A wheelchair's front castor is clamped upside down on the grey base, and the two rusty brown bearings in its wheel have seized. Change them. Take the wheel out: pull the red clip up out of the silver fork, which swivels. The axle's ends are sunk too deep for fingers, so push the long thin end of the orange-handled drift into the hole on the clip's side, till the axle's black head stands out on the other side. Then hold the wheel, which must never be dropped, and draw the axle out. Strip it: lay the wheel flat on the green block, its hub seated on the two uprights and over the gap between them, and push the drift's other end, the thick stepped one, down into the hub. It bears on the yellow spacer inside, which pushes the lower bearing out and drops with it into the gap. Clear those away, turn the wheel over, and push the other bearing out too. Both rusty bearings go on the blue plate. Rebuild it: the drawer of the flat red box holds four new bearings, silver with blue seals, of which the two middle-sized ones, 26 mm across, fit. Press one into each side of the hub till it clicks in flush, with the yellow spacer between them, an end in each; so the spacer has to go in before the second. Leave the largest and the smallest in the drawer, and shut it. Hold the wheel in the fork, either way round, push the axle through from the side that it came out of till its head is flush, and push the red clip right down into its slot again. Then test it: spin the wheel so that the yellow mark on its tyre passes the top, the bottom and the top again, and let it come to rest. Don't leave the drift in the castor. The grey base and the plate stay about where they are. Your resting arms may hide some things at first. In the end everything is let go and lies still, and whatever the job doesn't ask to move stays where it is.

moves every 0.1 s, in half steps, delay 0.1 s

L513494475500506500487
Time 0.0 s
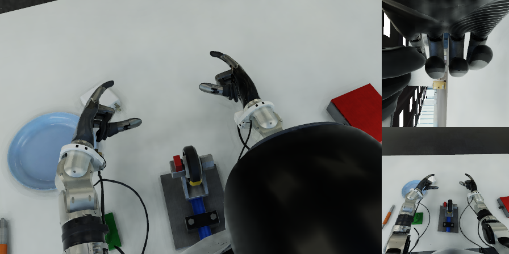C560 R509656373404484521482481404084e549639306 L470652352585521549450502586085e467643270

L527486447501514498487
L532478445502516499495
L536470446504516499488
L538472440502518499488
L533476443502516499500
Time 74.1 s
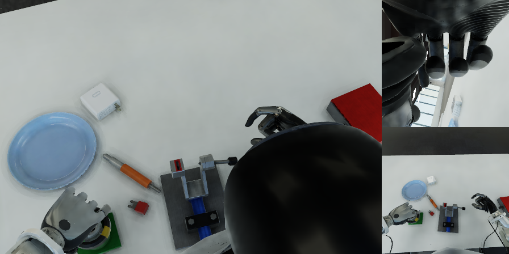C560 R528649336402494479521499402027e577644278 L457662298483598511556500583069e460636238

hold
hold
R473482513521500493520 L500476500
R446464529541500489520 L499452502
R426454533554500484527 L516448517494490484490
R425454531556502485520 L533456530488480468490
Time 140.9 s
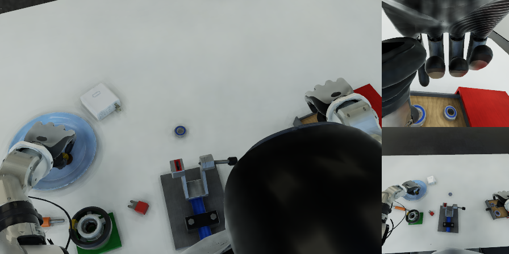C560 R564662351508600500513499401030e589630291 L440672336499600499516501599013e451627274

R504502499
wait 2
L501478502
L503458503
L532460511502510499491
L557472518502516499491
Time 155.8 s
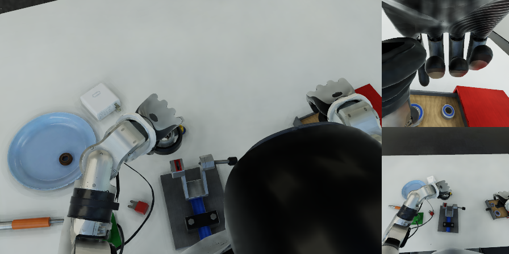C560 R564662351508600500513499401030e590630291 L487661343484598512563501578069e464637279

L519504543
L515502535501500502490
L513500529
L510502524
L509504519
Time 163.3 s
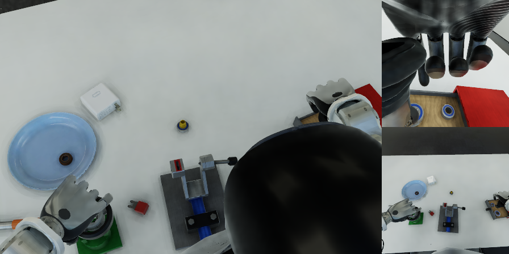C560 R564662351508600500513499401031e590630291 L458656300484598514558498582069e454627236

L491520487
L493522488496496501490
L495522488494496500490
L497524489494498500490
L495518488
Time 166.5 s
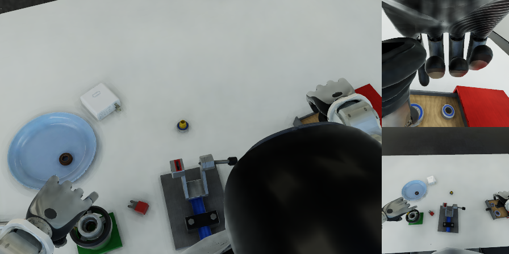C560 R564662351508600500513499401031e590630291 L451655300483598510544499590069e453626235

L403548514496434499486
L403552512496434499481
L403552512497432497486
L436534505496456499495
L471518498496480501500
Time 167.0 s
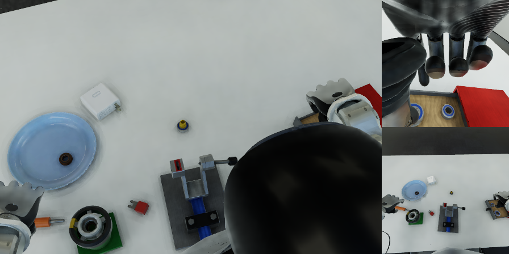C560 R564662351508600500513499401031e590630291 L431664304483599501496498600038e456633240

L495506496
hold
hold
hold
hold
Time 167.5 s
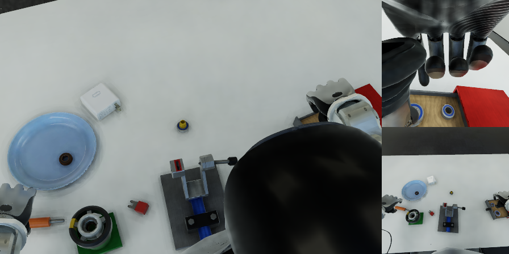C560 R564662351508600500513499401031e590630291 L429666304483598499491500600038e456634241

hold
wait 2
L504514501
L508526500
L509530498
L503522497
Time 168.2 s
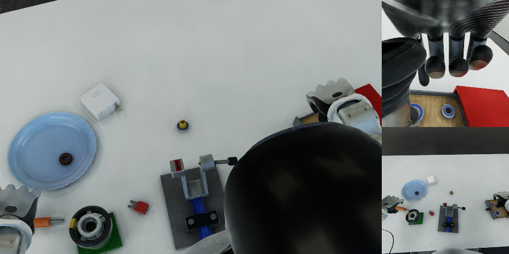C560 R564662351508600500513499401031e590630291 L430668304482598499492499600038e457635241

L501518496
L501518496
L501518496
L501518498
L501520498
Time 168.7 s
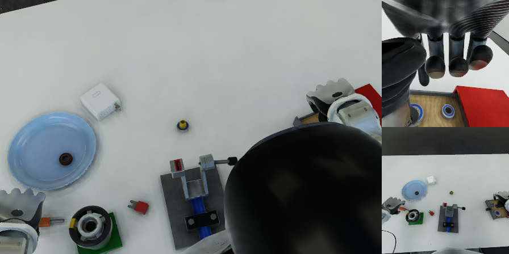C560 R564662351508600500513499401031e590630291 L431672304482598499491499600038e458636241

L501518498
L498512499500498500487
L498508499500500500487
L500506500
hold
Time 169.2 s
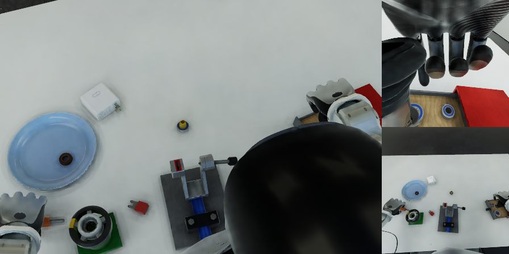C560 R564662351508600500513499401031e590630291 L431675304482598499491500600025e459637241

L500502500500500500477
L500502500501500498477
L500500500501500498487
L500500500500500500487
L501502498498500499487
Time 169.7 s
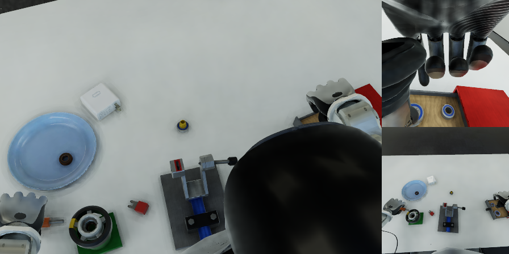C560 R564662351508600500513499401031e590630291 L431675304482598499491499600016e459636241

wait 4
L500478500
L501456498
L506432502508498486490
L507420506514494471490
L511412505519492453490
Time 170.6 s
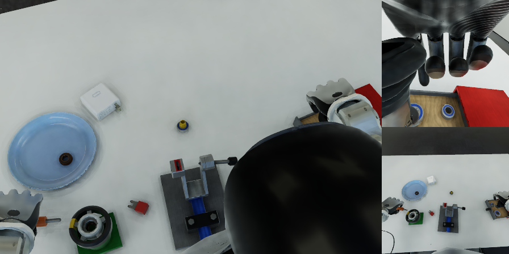C560 R564662351508600500513499401031e590630291 L431668303487599497490502599016e457635240

L516408502520490443490
L518406503522488436490
L518406503523488434490
L516410502525486434490
L516412500525486434490
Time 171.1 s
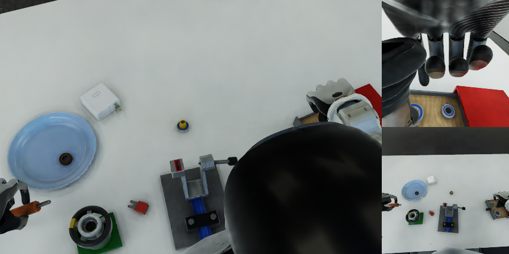C560 R564662351508600500513499401031e590630291 L435650302530595509481497598016e453630240

L519422499523486434490
L521428500522486436490
L537436496522486436490
L552442492520486435490
L565460489520488435490
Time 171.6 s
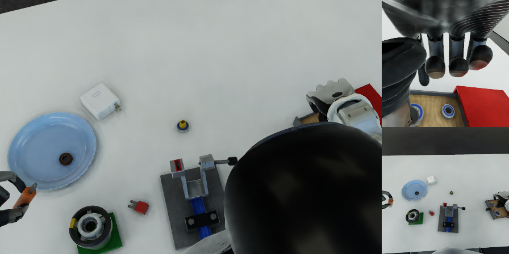C560 R564662351508600500513499401031e590630291 L441636302570567527468496595016e455631239

L570476488520488435490e560544479
L579486487520488435490e575546477
L583488486519488439490
L557490491513492462490
L527490499506498485490
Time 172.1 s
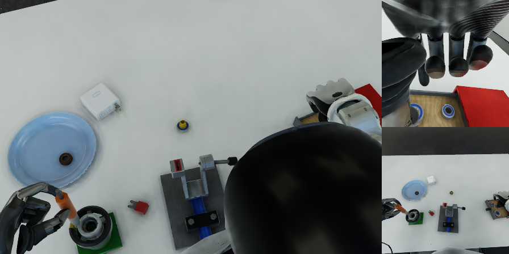C560 R564662351508600500513499401031e590630291 L457633298588522541457502591016e468639233

L508494502
L504498501
L504498501
hold
hold
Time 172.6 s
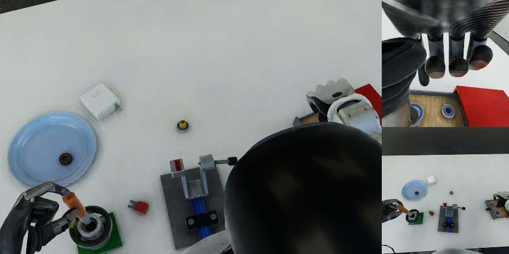C560 R564662351508600500513499401031e590630291 L459632298589518542457502590016e471640233

hold
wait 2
L500506500
L500512500499500502490
L498514499
L498516499
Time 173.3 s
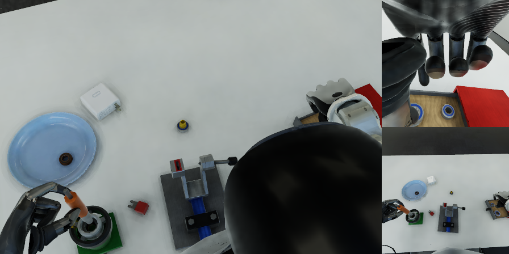C560 R564662351508600500513499401031e590630291 L459633298589518542457501590016e471640233

L498518499
L498516499
L498518499
L500518500
L500516500
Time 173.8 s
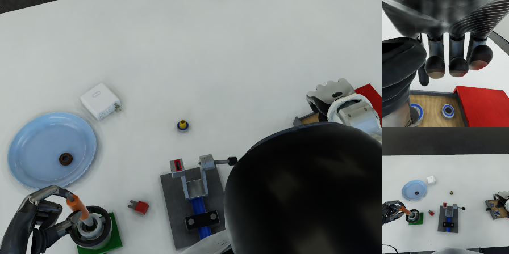C560 R564662351508600500513499401031e590630291 L459636298589518542457501590016e472641233

L500516500
L498518499
L498516499
L500516500
L500516500
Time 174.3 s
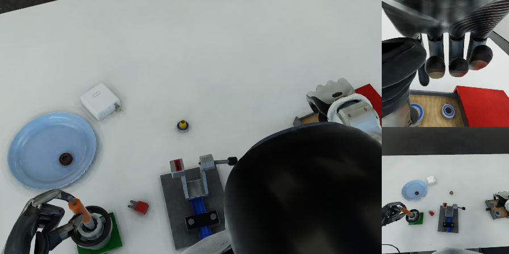C560 R564662351508600500513499401031e590630291 L459639298589518542457502590016e474641233

L500516500
L499516502
L499518502
L500516500
L500516500
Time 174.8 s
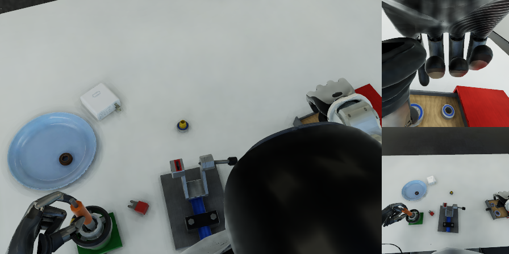C560 R564662351508600500513499401031e590630291 L459642298589518542457501590016e475642234

L502518501
L502516501
L502516501
L502516501
L502516501
